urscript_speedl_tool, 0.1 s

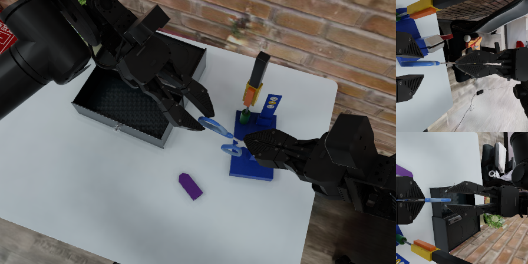R 95 538 199, -67 58 46, 55 -3 84, 1. L 7 559 254, 68 55 -48, -57 -1 -82, 27. Camera 771, 0 93 38, 100 0 0

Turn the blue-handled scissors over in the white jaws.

speedl(in_tool([0.010, -0.012, -0.002, 0.00, 0.02, -1.26]), a=5) # right
rq_move(255) # right
speedl(in_tool([0.002, -0.006, -0.066, 0.04, 0.21, 0.04]), a=5) # left
rq_move(188) # left
